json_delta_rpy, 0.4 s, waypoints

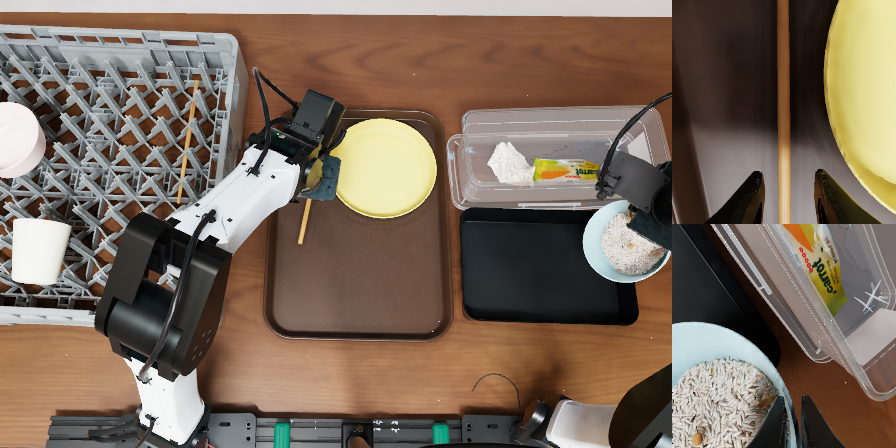R 320 -398 150, 39 -5 -92, 78 -50 37, 6. L 399 75 54, 33 -7 -94, -18 -98 2, 23. Camera 26 34 896, 33 0 -94, 1 -100 0

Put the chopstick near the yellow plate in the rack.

{"right": {"position": {"x": -15.0, "y": 29.6, "z": -10.2}, "rotation": {"roll": -29.1, "pitch": -1.1, "yaw": -3.0}, "grip": 0.00}, "left": {"position": {"x": -6.0, "y": 3.9, "z": -36.9}, "rotation": {"roll": 1.3, "pitch": 2.6, "yaw": 0.0}}}
